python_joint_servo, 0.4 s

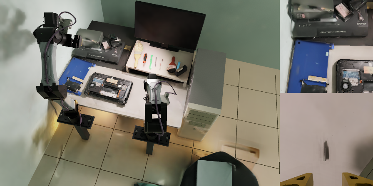R joints 13 66 38 -63 1 78, 149 -198 58, -2 -2 -100, -91 -42 3, 25. L joints 15 78 112 -86 10 12, 276 275 375, 62 -2 -78, 0 -100 2, 94. Camera -473 -274 1284, 49 12 -86, 23 -97 0
right.servo_j([0.222, 1.159, 0.664, -1.099, 0.011, 1.362])
right.gripper.move(0.025)
left.servo_j([0.264, 1.356, 1.950, -1.510, 0.180, 0.203])
left.gripper.move(0.094)

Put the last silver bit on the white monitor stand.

right.servo_j([0.236, 1.148, 0.614, -1.039, 0.028, 1.370])
right.gripper.move(0.026)
